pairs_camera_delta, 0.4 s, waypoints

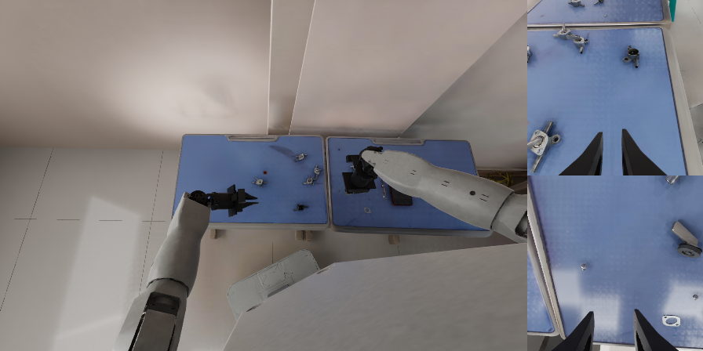R 323 60 964, -2 50 87, 100 -3 4, 31. L -33 92 941, 89 4 46, 9 96 -26, 15. Base. Head -26 70. Camera 975, 0 -34 -94

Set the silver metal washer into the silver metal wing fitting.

R: position x=+23 y=-2 z=+1 rotation rx=-4.6 ry=+5.2 rz=+14.5 grip=-1 | L: position x=+0 y=+0 z=+0 rotation rx=+0.0 ry=+0.0 rz=-0.1 grip=+1 | base forward=+0 left=+0 turn_left=+0.0
